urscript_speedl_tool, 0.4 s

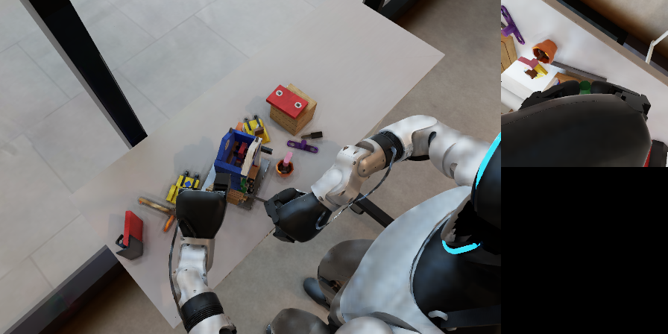R 64 640 198, -32 77 55, -36 43 -82, 12, tips -19 80 126, -19 97 122, -51 43 53. L -59 612 216, 23 78 59, 30 -63 71, 10, tips 19 74 123, 13 86 122, 47 33 51. Camera 719, 0 91 41, 100 0 0

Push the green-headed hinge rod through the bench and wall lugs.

speedl(in_tool([-0.021, 0.001, 0.012, 0.00, 0.00, 0.00]), a=5) # right
rq_move(255) # right
set_thumb([0.000, 0.000, 0.000]) # right
set_index([0.000, 0.000, 0.000]) # right
set_middle([0.000, 0.000, 0.000]) # right
speedl(in_tool([0.000, 0.001, 0.000, 0.00, 0.00, 0.00]), a=5) # left
rq_move(255) # left
set_thumb([0.000, 0.000, 0.000]) # left
set_index([0.000, 0.000, 0.000]) # left
set_middle([0.000, 0.000, 0.000]) # left
